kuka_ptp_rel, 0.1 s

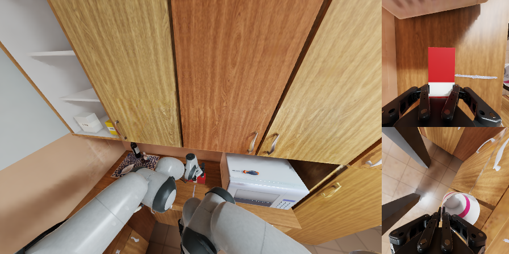R joints 52 97 -1 -93 14 196 -71, 303 4 -49, 12 3 -99, 94 32 12, 7. L joints -26 92 -1 -56 -4 158 76, 644 -23 97, 14 -12 -98, -98 14 -16, 55. Camera 71 -9 1068, 82 3 -57, 2 -100 -2

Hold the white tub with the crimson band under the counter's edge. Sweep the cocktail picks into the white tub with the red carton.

R: GRIP(0.0)
L: GRIP(30.3)
